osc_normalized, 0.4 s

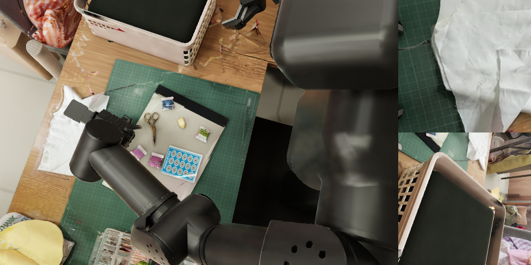R 263 -322 171, 79 24 -57, 29 -96 -1, 107. L 458 62 6, 18 -4 -98, -22 -98 0, 88. Camera 175 205 972, 6 -23 -97, -97 -26 0

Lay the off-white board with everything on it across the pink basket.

[0.000, 0.000, 0.000, 0.000, 0.000, 0.000, -1.00, -0.032, 0.025, -0.018, 0.000, 0.000, 0.000, -0.63]
